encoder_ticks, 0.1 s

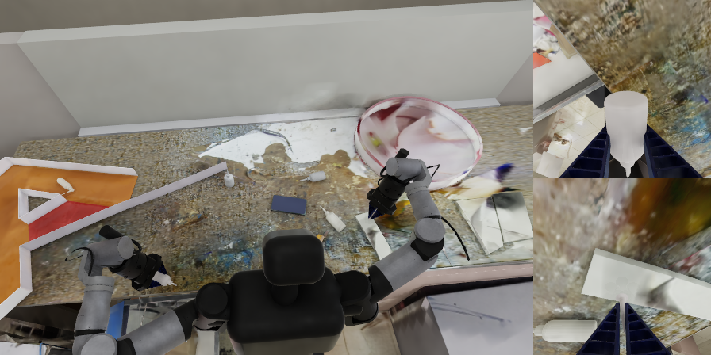R joints -84 -89 71 -67 -117 101 -33, 340 -416 57, -13 19 -97, -82 -58 0, 8. L joints 84 78 95 -117 127 93 29, 146 416 98, -1 -23 -97, 88 -46 10, 33. Camera -183 46 1166, 57 -3 -82, -8 -100 -2
1092,1036,2853,1286,714,3195,1670,8,3007,2939,3128,722,3497,3110,2374,33

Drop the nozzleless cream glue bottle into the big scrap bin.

1093,1035,2853,1285,714,3194,1670,0,3009,2831,3099,697,3420,3129,2492,0
